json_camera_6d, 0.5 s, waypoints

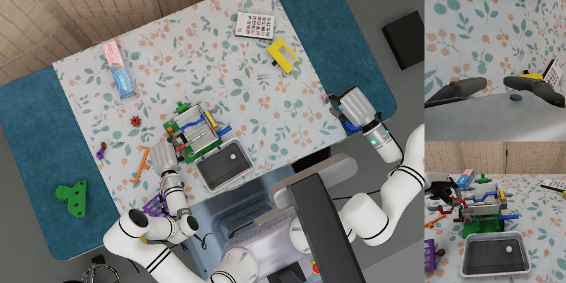R 380 -117 1204, -56 -8 82, -50 -76 -42, 20, tips -11 75 129, -9 120 136, -17 87 82, -34 86 77, -53 91 74. L -108 22 1263, 46 -20 86, -55 -83 10, 9, tips -5 77 131, -3 112 138, 7 85 85, 25 87 81, 44 93 78. Camera 1385, 0 -11 -99
{"right": {"position": [0.380, -0.117, 1.204], "rotation": [-0.655, 0.650, -0.386, -0.503, -0.756, -0.420], "gripper": 0.020, "thumb": [-0.011, 0.075, 0.129], "index": [-0.009, 0.120, 0.136], "middle": [-0.017, 0.087, 0.082], "ring": [-0.034, 0.086, 0.077], "little": [-0.053, 0.091, 0.074]}, "left": {"position": [-0.108, 0.022, 1.263], "rotation": [-0.698, 0.514, 0.498, -0.545, -0.833, 0.096], "gripper": 0.009, "thumb": [-0.005, 0.077, 0.131], "index": [-0.003, 0.112, 0.138], "middle": [0.007, 0.085, 0.085], "ring": [0.025, 0.087, 0.081], "little": [0.044, 0.093, 0.078]}}

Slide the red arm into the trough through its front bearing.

{"right": {"position": [0.380, -0.117, 1.204], "rotation": [-0.656, 0.650, -0.385, -0.502, -0.756, -0.420], "gripper": 0.026, "thumb": [-0.011, 0.075, 0.129], "index": [-0.009, 0.119, 0.135], "middle": [-0.017, 0.087, 0.082], "ring": [-0.034, 0.086, 0.077], "little": [-0.053, 0.091, 0.074]}, "left": {"position": [-0.100, 0.019, 1.268], "rotation": [-0.706, 0.500, 0.501, -0.531, -0.842, 0.092], "gripper": 0.000, "thumb": [-0.005, 0.077, 0.131], "index": [-0.003, 0.112, 0.138], "middle": [0.007, 0.085, 0.085], "ring": [0.025, 0.087, 0.081], "little": [0.044, 0.093, 0.078]}}
